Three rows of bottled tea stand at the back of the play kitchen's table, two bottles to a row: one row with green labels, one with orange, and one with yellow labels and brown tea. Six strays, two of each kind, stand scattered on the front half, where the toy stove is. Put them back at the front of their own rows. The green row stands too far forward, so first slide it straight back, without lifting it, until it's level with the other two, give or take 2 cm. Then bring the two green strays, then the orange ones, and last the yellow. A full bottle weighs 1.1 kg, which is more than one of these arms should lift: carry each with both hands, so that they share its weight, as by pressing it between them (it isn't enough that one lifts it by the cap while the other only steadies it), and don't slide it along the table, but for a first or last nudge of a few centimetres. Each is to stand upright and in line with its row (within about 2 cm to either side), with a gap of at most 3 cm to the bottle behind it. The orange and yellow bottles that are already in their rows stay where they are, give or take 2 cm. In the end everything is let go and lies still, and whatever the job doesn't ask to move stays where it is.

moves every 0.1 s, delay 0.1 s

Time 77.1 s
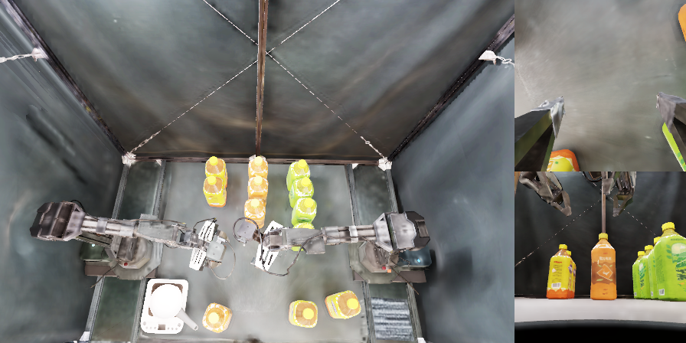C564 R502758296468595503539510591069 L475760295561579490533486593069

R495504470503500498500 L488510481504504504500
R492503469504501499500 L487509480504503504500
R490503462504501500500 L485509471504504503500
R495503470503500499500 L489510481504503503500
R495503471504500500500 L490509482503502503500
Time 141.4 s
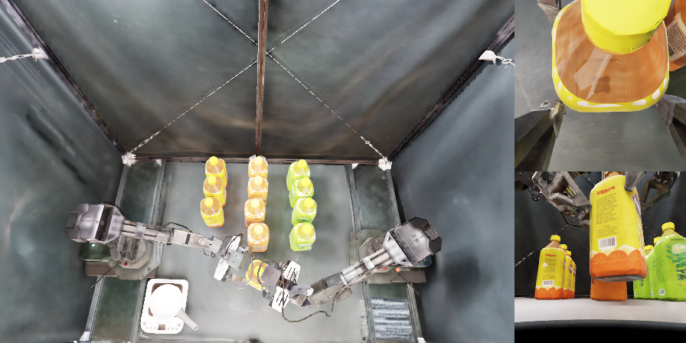C564 R510771280447579530546497589068 L497775286572561467543499590067

R484492503497500503490 L489494499
R485492504498500503490 L489494498
R485491503498500503490 L490494497
R485491503498500503490 L490495498
R487491503498500503490 L493495497497500499490
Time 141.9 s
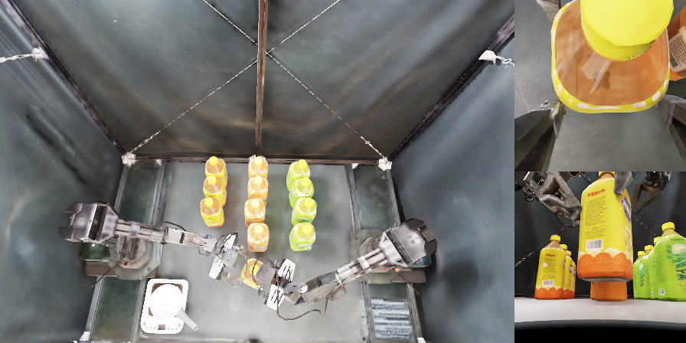C564 R507772281447580530545497589068 L494775287572561467542499591067

R490490502497500503490 L495495496
R492491501497500503490 L497494495
R492490500498500503490 L498494496
R492490500498500503490 L498494495
R493490500498500503490 L498494495
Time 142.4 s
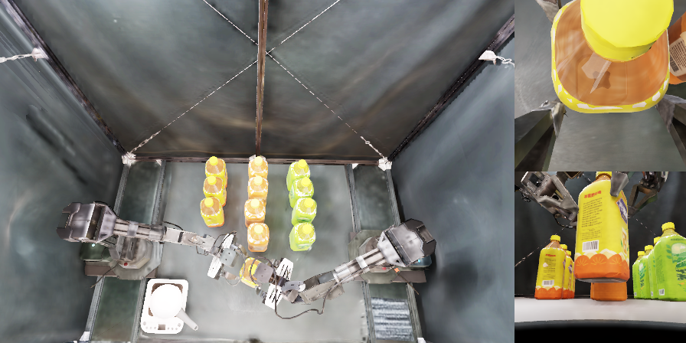C564 R506772281447580529545497589068 L493775287573560467542499591067

R494492501498500503490 L499495496
R494492502499500503490 L500496497
R495493502 L501497497
R495493502 L501496498
R496494502 L501497498
R496493502 L501497498
R496494502 L501497498
R496494502 L501497498
R496494502 L501497498
R496494502 L501497498
R496494502 L501497498
R496494502 L501497498
R488494506 L494498501500499499490
R481494509499499502490 L486499503
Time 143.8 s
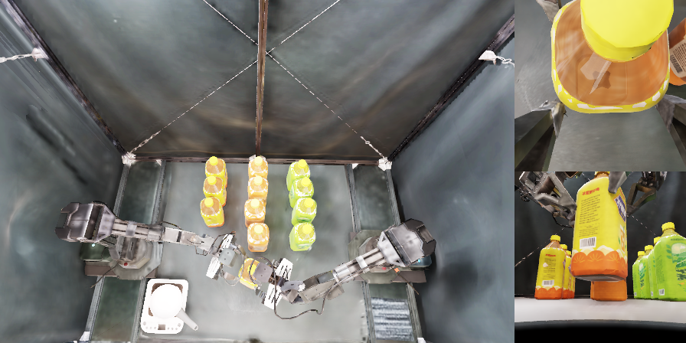C564 R505771281447580528545499589068 L492774287573560466542501591067

R470496514499498502490 L474501509500497499490
R462497519500497502490 L467502514500496498490
R469497516 L474503511
R469498518499497502490 L474502512500497499490
R465498520498496502490 L470503514499495499490
